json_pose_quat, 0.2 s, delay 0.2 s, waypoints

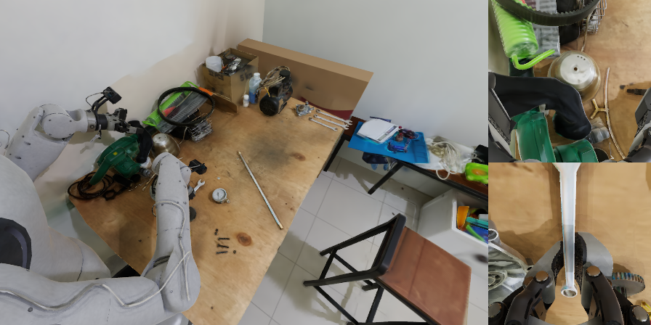R 387 -65 23, 11 13 -98, 0 -99 -13, 10. L 460 234 222, 81 -15 -56, -17 -99 1, 121. Camera 190 -482 770, 50 34 -79, 56 -83 0
{"right": {"position": [0.387, -0.065, 0.023], "rotation": [0.067, -0.996, 0.004, -0.055], "gripper": 0.010}, "left": {"position": [0.460, 0.234, 0.222], "rotation": [0.045, 0.882, -0.071, 0.465], "gripper": 0.121}}

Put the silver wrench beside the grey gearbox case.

{"right": {"position": [0.386, -0.065, 0.018], "rotation": [0.066, -0.996, 0.004, -0.055], "gripper": 0.020}}
